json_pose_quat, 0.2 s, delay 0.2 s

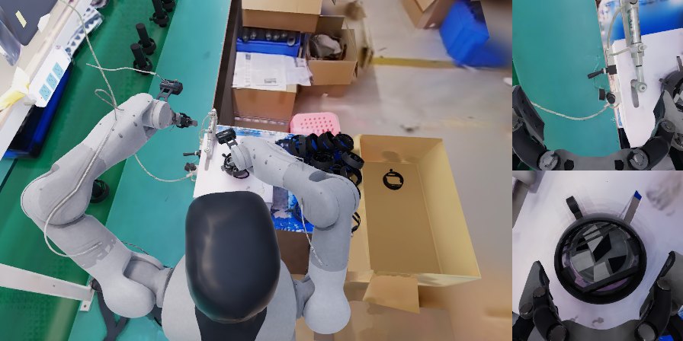R 488 45 190, 39 25 -89, 53 -85 0, 104. L 559 249 339, 56 -8 -82, -15 -99 -1, 126. Camera -83 -49 1163, 49 1 -87, 7 -100 3
{"right": {"position": [0.488, 0.045, 0.190], "rotation": [0.067, -0.933, -0.270, -0.229], "gripper": 0.104}, "left": {"position": [0.559, 0.249, 0.339], "rotation": [0.018, 0.952, -0.071, 0.298], "gripper": 0.126}}

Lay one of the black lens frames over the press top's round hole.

{"right": {"position": [0.487, 0.044, 0.177], "rotation": [0.066, -0.934, -0.270, -0.227], "gripper": 0.064}}
